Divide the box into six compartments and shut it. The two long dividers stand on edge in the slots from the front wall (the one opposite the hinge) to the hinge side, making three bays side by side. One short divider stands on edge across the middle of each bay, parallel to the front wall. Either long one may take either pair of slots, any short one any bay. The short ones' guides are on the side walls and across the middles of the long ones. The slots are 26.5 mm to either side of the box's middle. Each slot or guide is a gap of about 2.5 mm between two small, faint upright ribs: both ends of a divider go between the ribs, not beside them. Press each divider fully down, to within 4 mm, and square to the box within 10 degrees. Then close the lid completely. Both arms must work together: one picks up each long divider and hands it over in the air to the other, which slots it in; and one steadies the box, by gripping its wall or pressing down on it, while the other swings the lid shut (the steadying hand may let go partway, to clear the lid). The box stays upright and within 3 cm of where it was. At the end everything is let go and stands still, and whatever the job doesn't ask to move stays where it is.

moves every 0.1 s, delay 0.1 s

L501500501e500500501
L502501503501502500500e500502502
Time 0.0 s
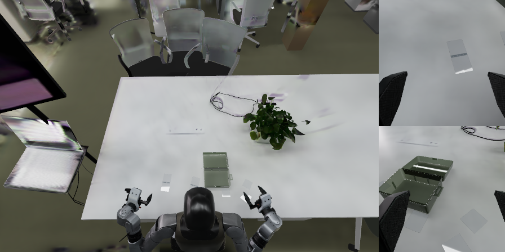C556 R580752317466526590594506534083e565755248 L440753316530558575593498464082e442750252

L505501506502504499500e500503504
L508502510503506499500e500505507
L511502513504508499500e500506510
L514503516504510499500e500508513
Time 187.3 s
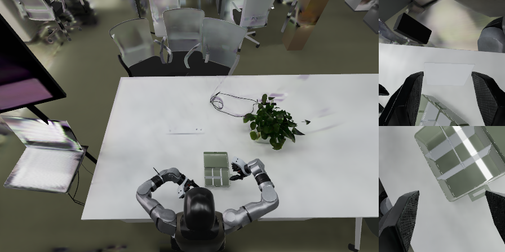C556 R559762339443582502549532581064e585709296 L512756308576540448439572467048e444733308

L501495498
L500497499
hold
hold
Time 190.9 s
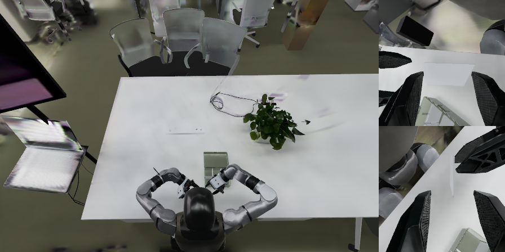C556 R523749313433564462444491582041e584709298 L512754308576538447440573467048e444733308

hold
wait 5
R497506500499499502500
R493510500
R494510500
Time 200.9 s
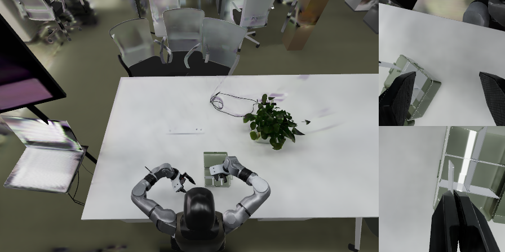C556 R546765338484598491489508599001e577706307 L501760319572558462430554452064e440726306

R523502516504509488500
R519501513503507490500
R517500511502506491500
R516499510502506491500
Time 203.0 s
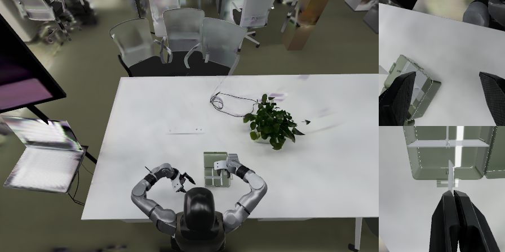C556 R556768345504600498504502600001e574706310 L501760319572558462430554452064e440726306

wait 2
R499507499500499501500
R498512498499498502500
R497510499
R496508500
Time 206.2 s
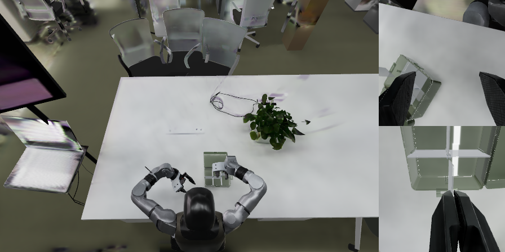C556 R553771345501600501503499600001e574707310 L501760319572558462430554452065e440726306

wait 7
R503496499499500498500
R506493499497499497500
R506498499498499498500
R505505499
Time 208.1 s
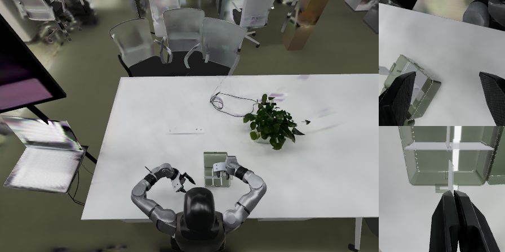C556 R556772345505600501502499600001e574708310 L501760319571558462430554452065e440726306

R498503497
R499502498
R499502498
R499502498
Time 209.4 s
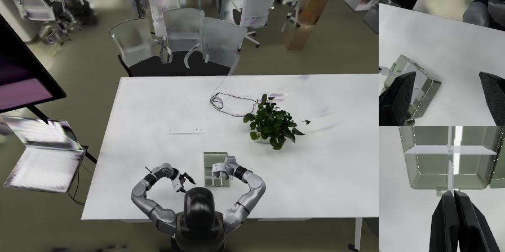C556 R555773345505600499502501600001e573708311 L501760319571558462430554452065e440726306

R498500500
R497499500501500499500
R497499500
R496499500502500500500
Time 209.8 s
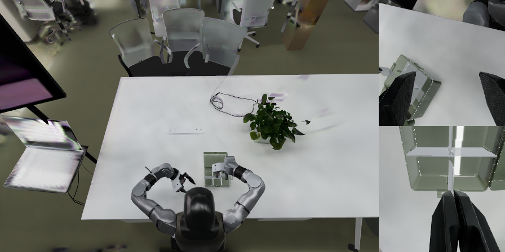C556 R554773344505600499502501600001e573708312 L501760319571558462430554452065e440726306

R496498502
R497498502502500501500
R498499502
R498499501
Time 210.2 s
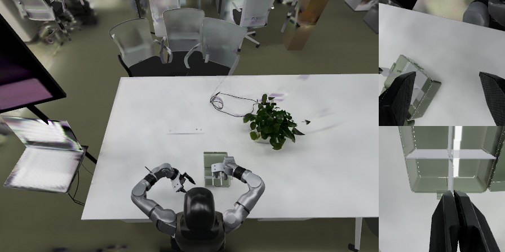C556 R553773345505600501502499600001e573708312 L501760319571558462430554452065e440726306

hold
hold
hold
hold
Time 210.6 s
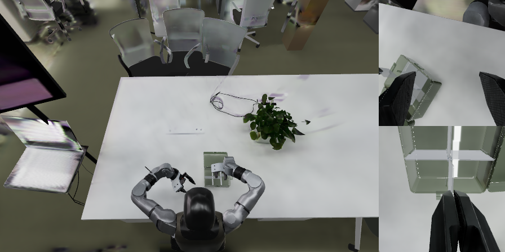C556 R553773345504600501502499600001e573708312 L501760319571558462430554452065e440726306

R500492500
R500485500
R500488500
R500495499
hold
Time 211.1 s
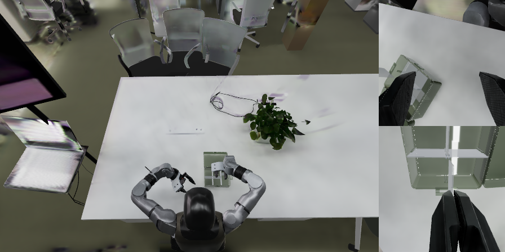C556 R553770345504600501502499600001e573707311 L501760319571558462430554452065e440726306

hold
hold
hold
R505496500499500501500
R509494499497500501500
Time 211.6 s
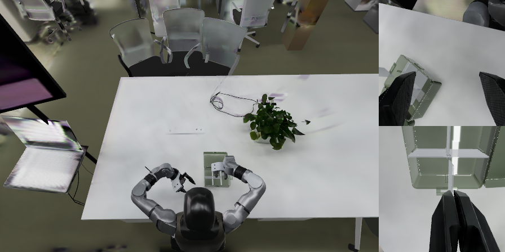C556 R553769344504600500503499600001e573706311 L501760319571558462430554452065e440726306

R508498500
R505504501500500500500
R502505501
R502506500
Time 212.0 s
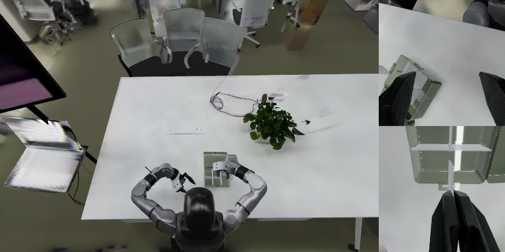C556 R555769344503600499503501600001e574706310 L501760319571558462430554452065e440726306

R500507499
R500509499500499500500
R499509499
R498508499
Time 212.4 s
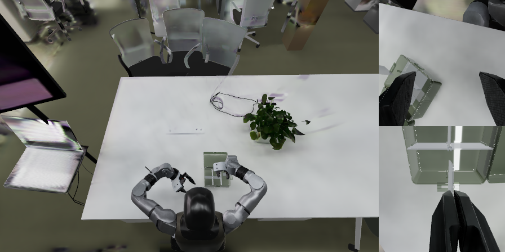C556 R555771344503600500504500600001e574707310 L501760319571558462430554452065e440726306

R498506499501499500500
R498504498
R499503498
R500502499
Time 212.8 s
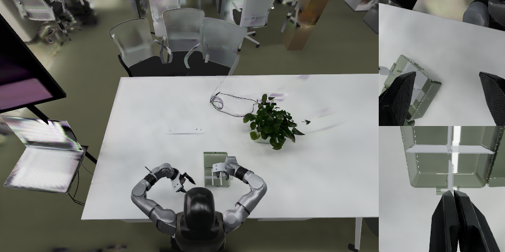C556 R555772344503600501502499600001e574708310 L501760319571558462430554452065e440726306

hold
hold
hold
hold
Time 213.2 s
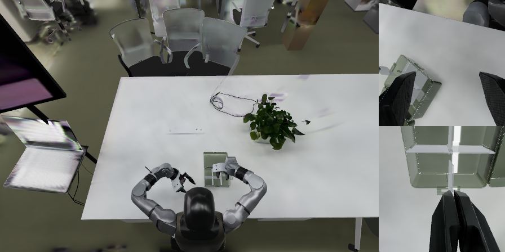C556 R555772344503600501502499600001e574708310 L501760319571558462430554452065e440726306

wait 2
R499500501499500500500
R498500502497500500500
R498500502
R498500501
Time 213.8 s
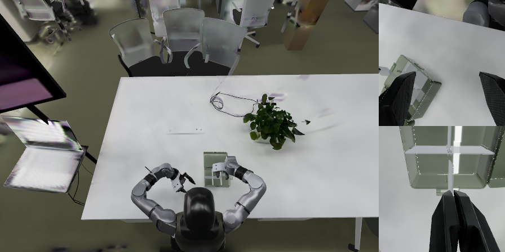C556 R554772345503600499503501600001e574708311 L501760319571558462430554452065e440726306

R498500499500500500500
R497500499501500499500
R496500499
R496499500502500500500
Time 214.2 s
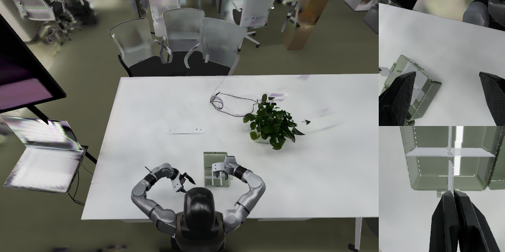C556 R554773344504600499503501600001e573708311 L501760319572558462430554452065e440726306

R496499500
R497499500
hold
hold
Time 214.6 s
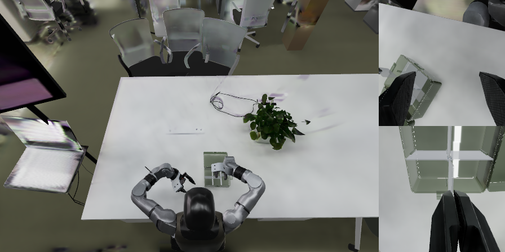C556 R553773344503600501503499600001e573708311 L501760319572558462430554452065e440726306

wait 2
R500492500
R500484500
R500487500
R500495499
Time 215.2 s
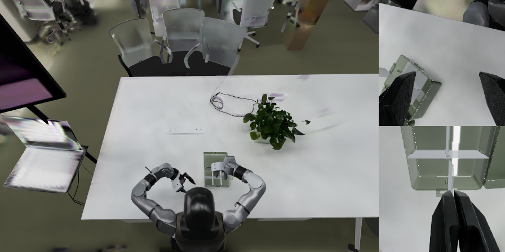C556 R552769345503600501503499600001e573707311 L501760319572558462430554452065e440726306

hold
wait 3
R505497500499499500500
R508494499498499500500
R508498500
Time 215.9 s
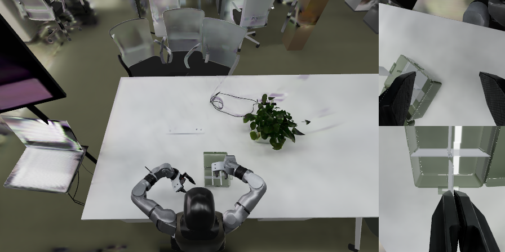C556 R554768344503600499503500600001e573706310 L501760319572558462430554452065e440726306

R505504500500499500500
R503505501
R502506500
R501507500
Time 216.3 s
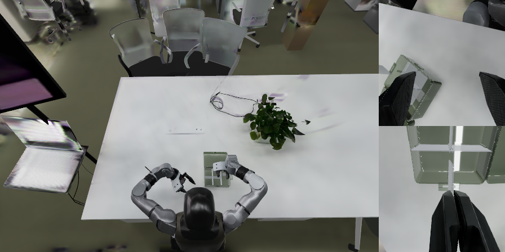C556 R554768344502600499502501600001e574706310 L501760319572558462430554452065e440726306

R501508500501500500500
R500509500
R500508499
R499505499
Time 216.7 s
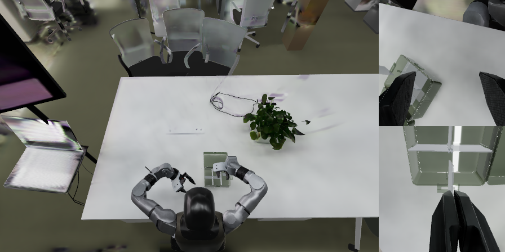C556 R555771344503600501502499600001e574707310 L501760319571558462430554452065e440726306

R499503498501500500500
R499503498
R499502498
hold
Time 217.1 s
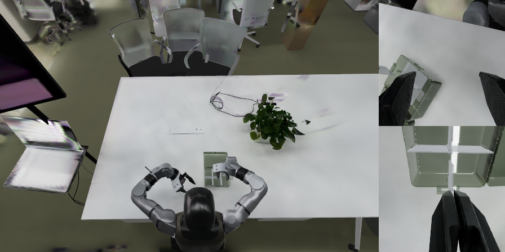C556 R555771344503600502502498600001e575707310 L501760319571558462430554452065e440726306

hold
hold
hold
hold
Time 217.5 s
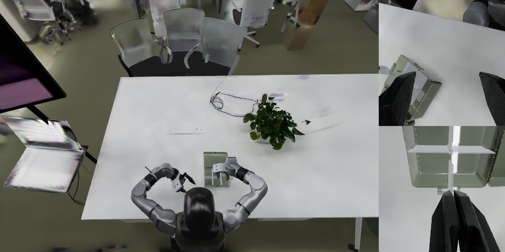C556 R555772344503600502502498600001e574707310 L501760319571558462430554452065e440726306

hold
R499500502498500500500
R498500503496501500500
R498500503
R498500501499500500500
R498500500
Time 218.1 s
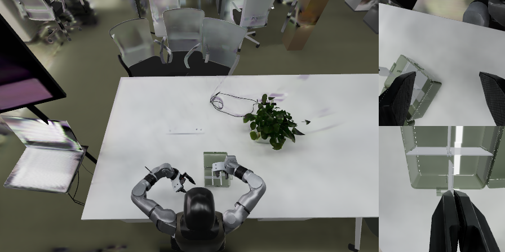C556 R554772345503600499503501600001e573708311 L501760319571558462430554452065e440726306

R497500500501500499500
R496500500
R496500500502500500500
R496499501
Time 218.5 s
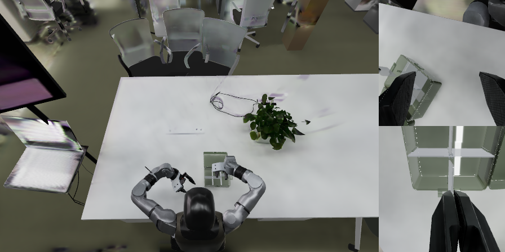C556 R553772344503600500503500600001e573708311 L501760319571558462430554452065e440726306

R497499501502499501500
hold
hold
hold
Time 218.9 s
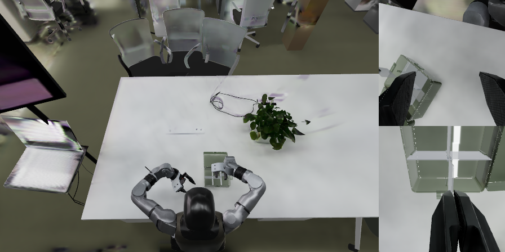C556 R552772344502600501503499600001e573707311 L501760319572558462430554452065e440726306

hold
R500492500
R500485500
R500487500
R500494500
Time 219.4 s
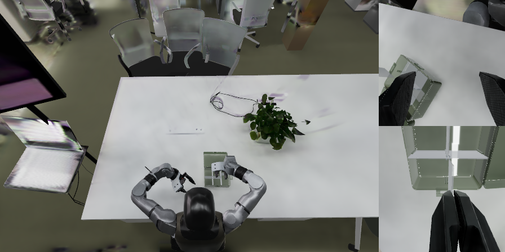C556 R552768345502600502503498600001e573706310 L501760319572558462430554452065e440726306

hold
hold
hold
R506504501498500499500
R511508501496500498500
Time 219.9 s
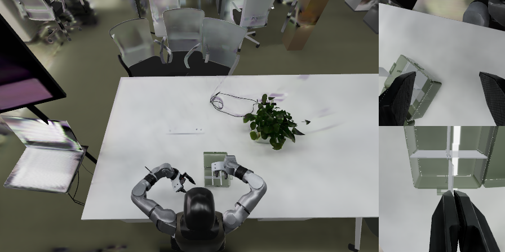C556 R553768344502600500503500600001e573706310 L501760319572558462430554452065e440726306

R511508502497500498500
R506508501
R503509500
R501511500
